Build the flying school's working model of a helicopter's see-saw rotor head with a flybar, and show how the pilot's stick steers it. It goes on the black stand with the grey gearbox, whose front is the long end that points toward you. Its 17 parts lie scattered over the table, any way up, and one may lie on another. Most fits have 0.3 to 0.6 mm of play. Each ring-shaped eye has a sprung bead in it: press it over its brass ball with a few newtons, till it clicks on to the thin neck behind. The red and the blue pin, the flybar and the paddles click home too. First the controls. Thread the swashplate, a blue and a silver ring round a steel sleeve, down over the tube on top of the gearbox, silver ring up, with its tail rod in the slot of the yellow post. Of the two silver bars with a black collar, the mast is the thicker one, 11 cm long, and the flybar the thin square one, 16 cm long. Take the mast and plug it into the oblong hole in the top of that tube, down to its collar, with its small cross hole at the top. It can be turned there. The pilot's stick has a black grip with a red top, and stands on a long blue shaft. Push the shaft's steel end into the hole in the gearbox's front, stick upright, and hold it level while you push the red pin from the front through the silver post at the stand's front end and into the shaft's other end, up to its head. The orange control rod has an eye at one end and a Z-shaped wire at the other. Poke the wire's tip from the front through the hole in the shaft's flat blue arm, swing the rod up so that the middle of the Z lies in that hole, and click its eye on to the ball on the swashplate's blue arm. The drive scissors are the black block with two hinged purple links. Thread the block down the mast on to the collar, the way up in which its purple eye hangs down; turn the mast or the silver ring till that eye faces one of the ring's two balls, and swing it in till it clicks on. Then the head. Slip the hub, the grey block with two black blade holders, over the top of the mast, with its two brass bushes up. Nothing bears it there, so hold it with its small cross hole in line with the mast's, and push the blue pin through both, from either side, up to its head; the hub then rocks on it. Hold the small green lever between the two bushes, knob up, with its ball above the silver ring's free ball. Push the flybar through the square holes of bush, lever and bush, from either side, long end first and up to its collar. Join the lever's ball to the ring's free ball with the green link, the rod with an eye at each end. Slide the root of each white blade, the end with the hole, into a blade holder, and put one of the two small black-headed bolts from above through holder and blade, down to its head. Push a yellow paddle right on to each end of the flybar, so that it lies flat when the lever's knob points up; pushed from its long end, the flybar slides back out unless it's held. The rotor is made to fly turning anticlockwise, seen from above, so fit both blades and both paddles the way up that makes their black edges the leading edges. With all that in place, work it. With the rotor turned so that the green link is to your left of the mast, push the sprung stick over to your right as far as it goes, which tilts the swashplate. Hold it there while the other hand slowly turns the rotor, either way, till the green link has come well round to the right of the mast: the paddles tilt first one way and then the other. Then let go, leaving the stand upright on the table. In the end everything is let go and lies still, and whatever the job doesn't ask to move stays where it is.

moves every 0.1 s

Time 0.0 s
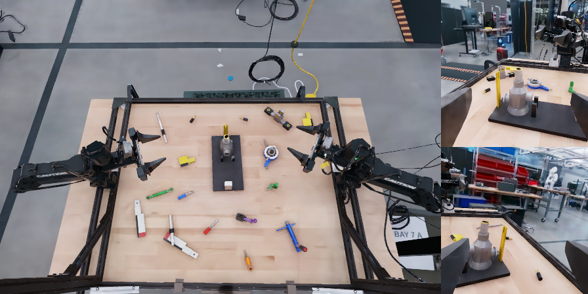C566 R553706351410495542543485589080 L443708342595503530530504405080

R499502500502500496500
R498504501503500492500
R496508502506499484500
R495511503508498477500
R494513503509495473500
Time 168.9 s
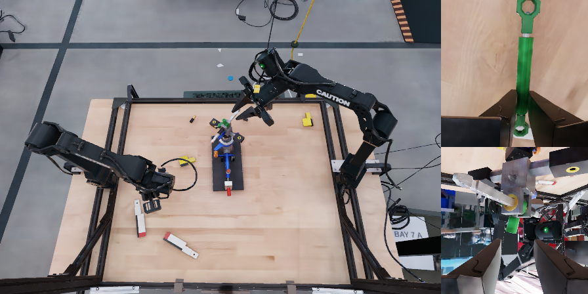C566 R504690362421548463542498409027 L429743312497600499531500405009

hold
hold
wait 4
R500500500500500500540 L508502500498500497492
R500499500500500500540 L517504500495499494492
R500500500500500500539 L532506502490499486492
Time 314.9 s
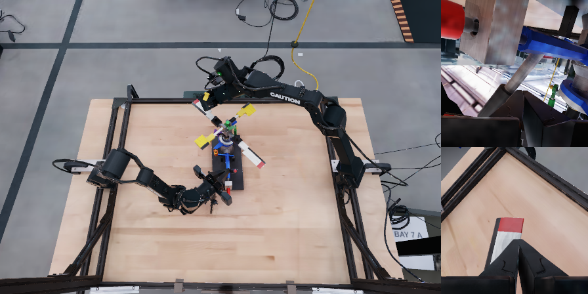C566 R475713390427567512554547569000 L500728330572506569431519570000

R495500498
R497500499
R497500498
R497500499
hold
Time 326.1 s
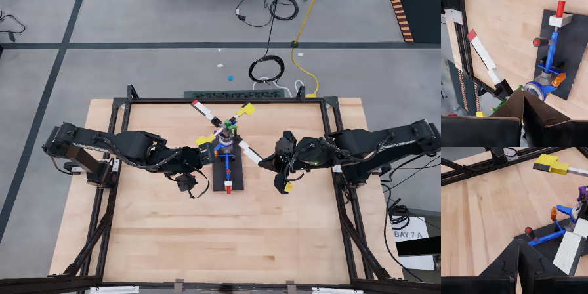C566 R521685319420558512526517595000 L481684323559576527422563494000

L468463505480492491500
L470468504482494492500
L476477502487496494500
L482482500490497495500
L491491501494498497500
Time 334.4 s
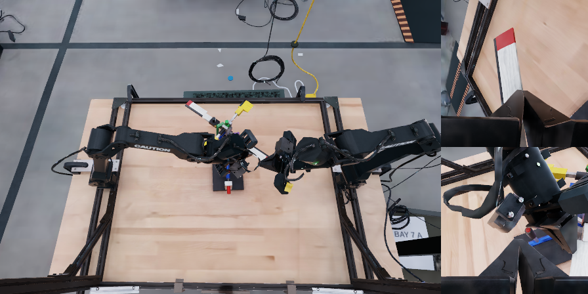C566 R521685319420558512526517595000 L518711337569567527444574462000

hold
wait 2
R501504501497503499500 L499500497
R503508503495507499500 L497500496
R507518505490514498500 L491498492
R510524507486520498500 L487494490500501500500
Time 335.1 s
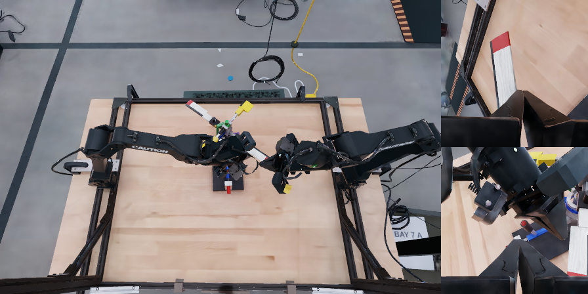C566 R523690320423561517539525588000 L516710335569567526443573463000

R513528508483524499500 L483489491
R515528509483526500500 L481485492
R515526508485525502500 L483485494
R514524508486523502500 L485488494501500500500
R510517506491516502500 L492495497506502499500
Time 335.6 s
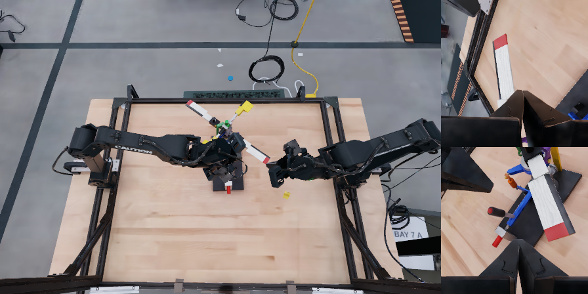C566 R530703324432567531570545556000 L508704331570566526443574465000

R507511504494511502500 L496501498511503499500
R503504502498505501500 L499505499518505497500
L498507499523505496500
L494510499527505497500
L490509498530505497500
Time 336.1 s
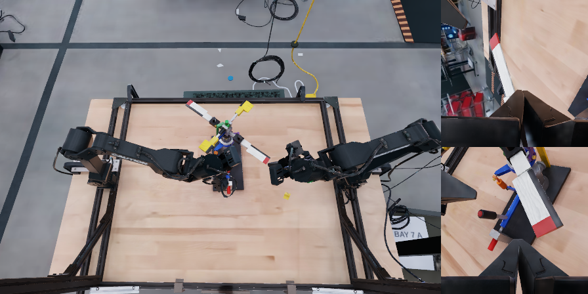C566 R532705325434567534573547549000 L506707330576550541445584499000

L483509499531503498500
L478508499531501499500
L470507501530498500500
L465506503529497501500
L465505504524496502500
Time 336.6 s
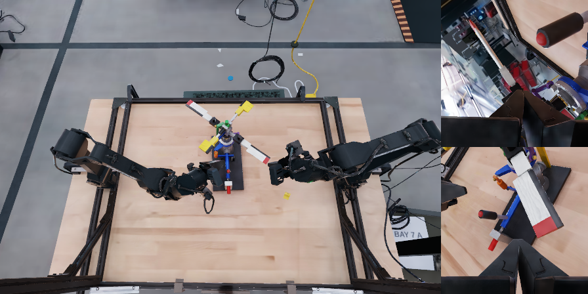C566 R532705325434567534573547549000 L493710331576523560445573541000

L468505503520496502500
L478505503514496502500
L487506501511497503500
L499510498511500505500
L506514497512501508500
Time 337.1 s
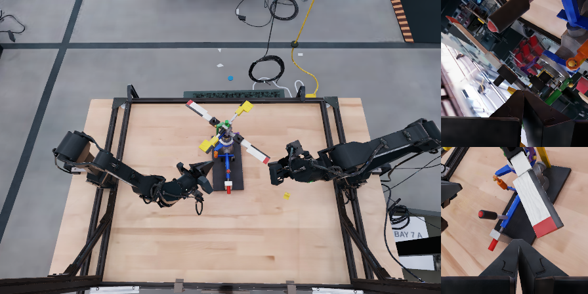C566 R532705325434567534573547549000 L486714331573512567440557555000

L510522495516501512500
L512527494520502513500
L510529494520502513500
L508527495518501513500
L504519497512500508500
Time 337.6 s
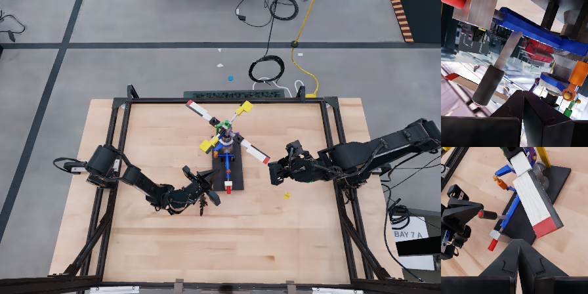C566 R532705325434567534573547549000 L491727328573507568432524570000

L502511499507500505500
L501504500503500502500
hold
hold
hold
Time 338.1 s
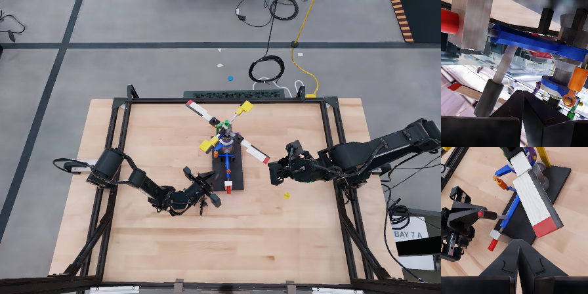C566 R532705325434567534573547549000 L491728328573506568432519571000

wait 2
R496504501 L502500500
R491508503 L504500500
R486514506 L507500500
R485516507 L509500500
R486513506 L507501500
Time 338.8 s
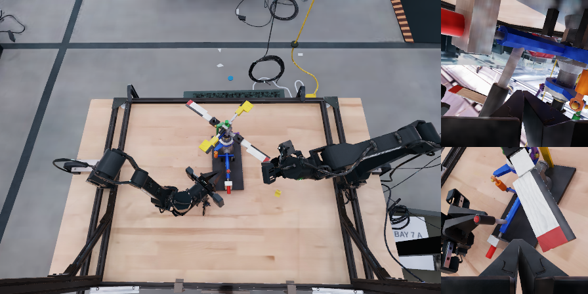C566 R526710328434567534573547549000 L493729328572506569432519570000

R489510505 L508500501
R491509503 L509499500
R493507502 L508499500
R497503501 L507499501
L507498500
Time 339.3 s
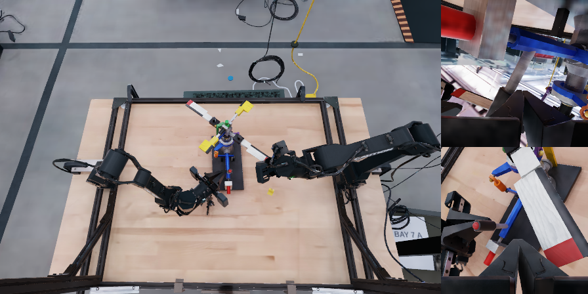C566 R523713329434567534573547549000 L497728329572506569431519570000

L506498500
L506499500
L506499500
L505499500
L504499500
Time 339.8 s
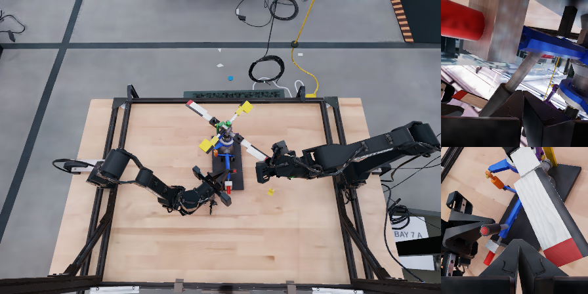C566 R523713329434567534573547549000 L499728329572506569431519570000

L503500499
L502499499
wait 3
R500500501
R501500502
R504500505
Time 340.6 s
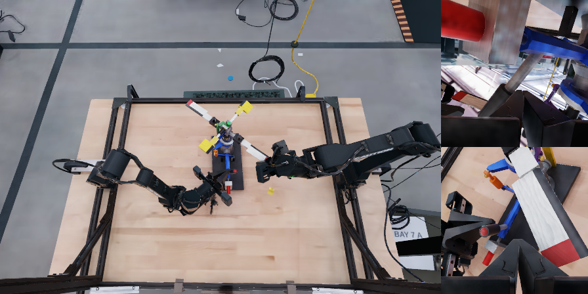C566 R524713330434567534573547549000 L500728329572507569431518570000

R505500507
R507500510500498500500
R508500513500496500500
R511500516500494500500
R513500517500492500500
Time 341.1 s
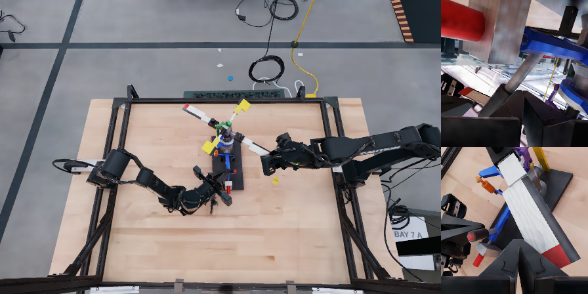C566 R528713336432567529570547553000 L500728329572507569431518570000

R513501519501491500500
R513501519501491500500
R511500520501491500500
R510500521501491499500
R508500522501491499500
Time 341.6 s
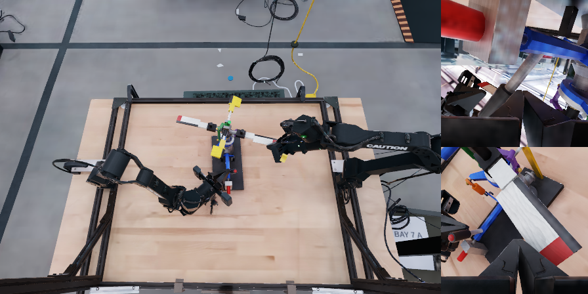C566 R533713346429567519561547564000 L500728329572507569431518570000

R507500521500490500500
R506500522500491500500
R504499522501491500500
R503500523501492500500
R502500524501493500500
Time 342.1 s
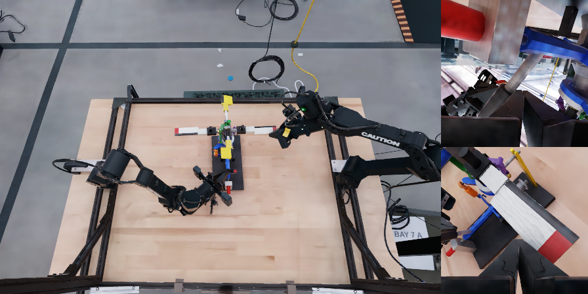C566 R536713356426567509552547571000 L500728329572507569431518570000

R500500523500493500500
R499499523500493500500
R497500523500494500500
R496500524500495500500
R494500523501495500500
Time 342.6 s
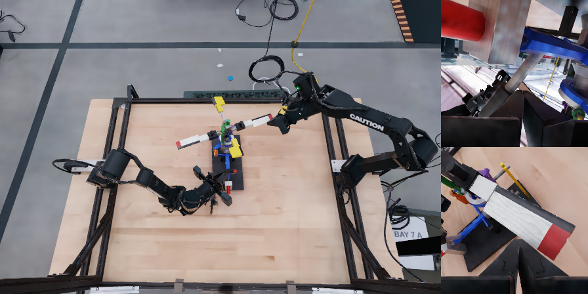C566 R535713369426567500543548576000 L500728329572507569431518570000

R493499523501495500500
R491499522500496500500
R491499522500497500500
R489499522
R488500521501498500500
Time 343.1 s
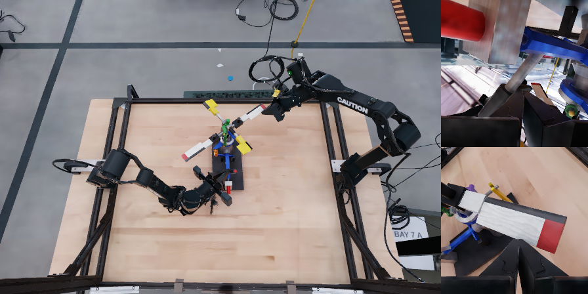C566 R531713379426567496538548579000 L500728329572507569431518570000

R486499520
R485499519
R484499518
R483499517
R482499517
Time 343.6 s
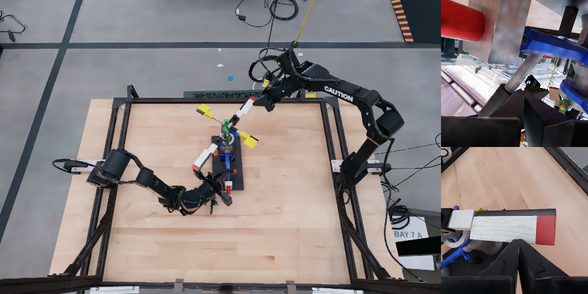C566 R522713389425567495537547580000 L500728329572507569431518570000

R481500515
R480499513
R479499513500501500500
R479500511500502500500
R478499510500503500500
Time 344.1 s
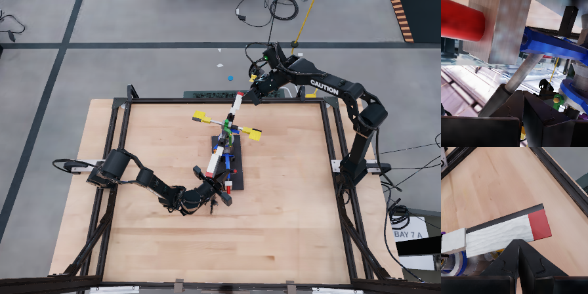C566 R512713395426567496539547579000 L500728329572507569431518570000

R477498508
R477499507500503500500
R477499505499503500500
R477499505500503500500
R476499504500503501500
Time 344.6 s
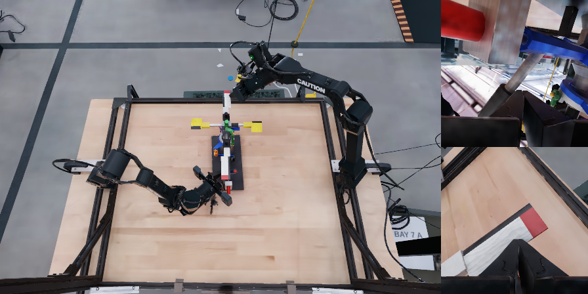C566 R500713397426567500542547577000 L500728329572507569431518570000

R476500501500504501500
R476500500499505500500
R476499498500504500500
R476498497500504500500
R477500496500504500500
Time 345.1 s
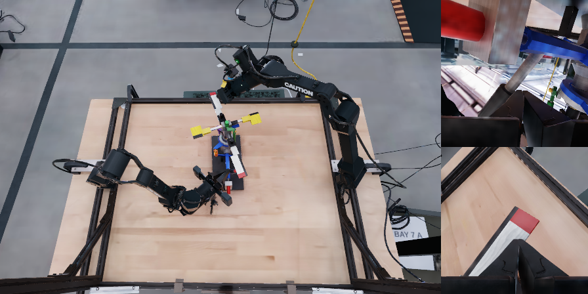C566 R488713396426567505547547574000 L500728329572507569431518570000

R479499495500505500500
R480500493500504500500
R484500495500504500500
R486500495500503501500
R489499495499503501500
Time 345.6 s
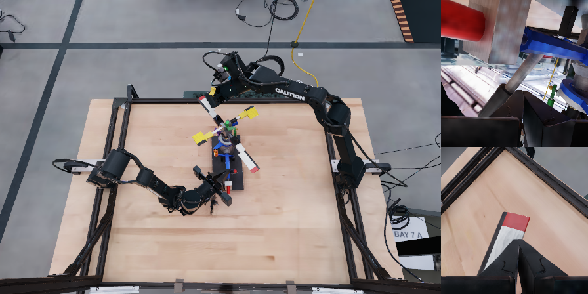C566 R479713393426567509552547571000 L500728329572507569431518570000

R490500495499503500500
R490500494
R491500495500502500500
R493500496
R495501498
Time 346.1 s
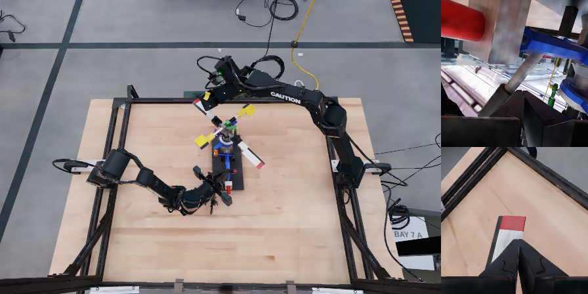C566 R475713390426567511554548570000 L500728329572507569431518570000

R496500498500502500500
R496500499
R496501498
R497501499
R497500499
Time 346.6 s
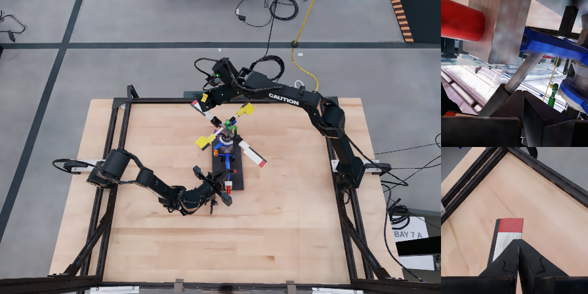C566 R473713389427567512555548569000 L500728329572507569431518570000

R497500499500501500500
R498500499
hold
hold
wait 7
R502500502 L499500500
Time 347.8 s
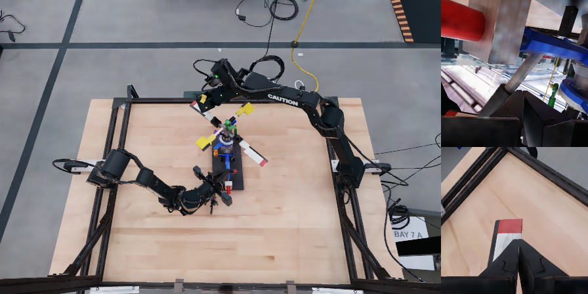C566 R473713389427567513555547568000 L500728329572506569431518570000

R503499504 L497501500
R508497505 L493501500
R512494505 L489501499
R517488502 L483503500
R519485500 L478503500
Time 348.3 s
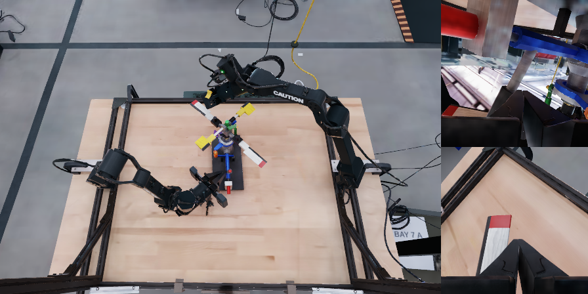C566 R478710391427567513556548568000 L496728328573506568432519571000

R519481495502500500500 L471503495
R518482493502499500500 L466502490
R514481487506498501500 L464501486
R511480484509497502500 L464500485
R510477476512495502500 L473500489
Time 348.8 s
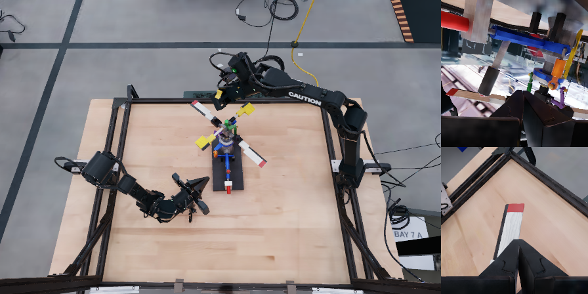C566 R485700385425564516552542574000 L480728321573506568433519571000

R511475472514494502500 L482500494
R512478468514494502500 L491500499
R512481466512495502500 L496501501
R512486460507496501500 L498501502
R511490455504496499500 L498501503
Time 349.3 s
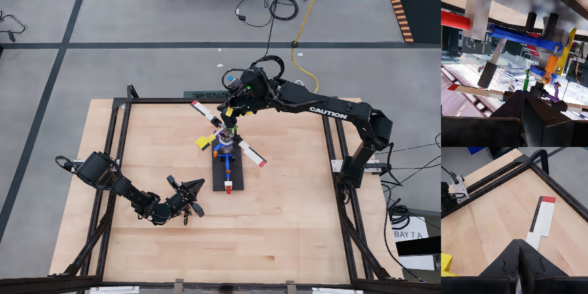C566 R490691370421558521544529585000 L477728320573506568433519571000

R514493451502496498500 L498501502
R516493449501496498500 L499501502
R520495449501496498500
R523495450501496498500
R527496452502495498500
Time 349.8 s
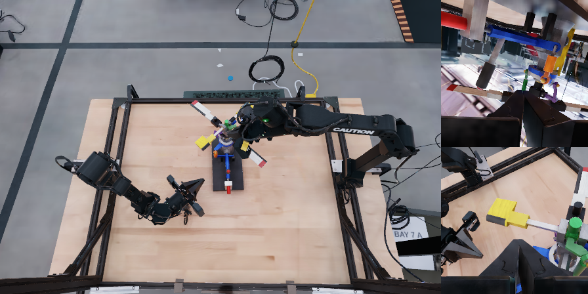C566 R499687344422561516538525589000 L477728320573506568432519571000

R529497453502495499500
R528498460502496500500
R526499467501497499500
R519500478501497499500
R512500487
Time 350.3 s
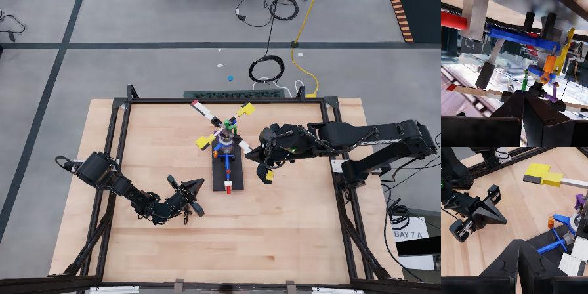C566 R512686325422561512531521593000 L477728320573506568432519571000

R505500496
R502499499
hold
hold
hold
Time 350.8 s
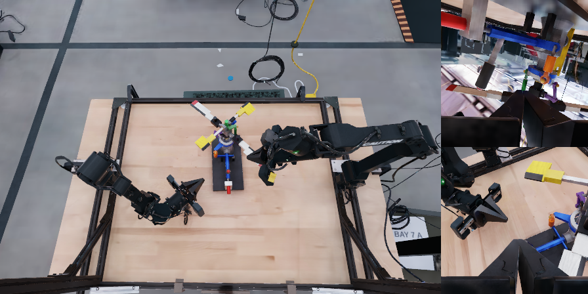C566 R513686324422561512531521593000 L477728320573506568432519571000

hold
hold
hold
hold
hold
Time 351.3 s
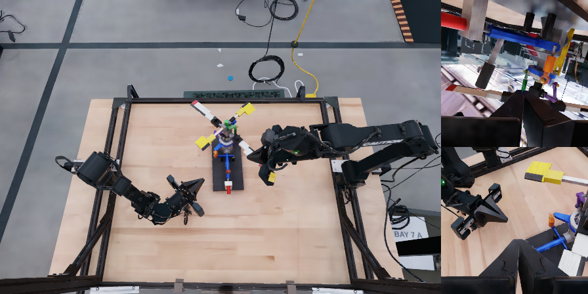C566 R513686324422561512531521593000 L477728320573506568432519571000

hold
hold
hold
hold
hold
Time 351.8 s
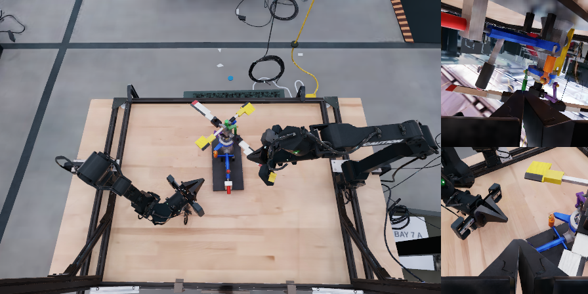C566 R513686324422561512531521593000 L477728320573506568432519571000

done
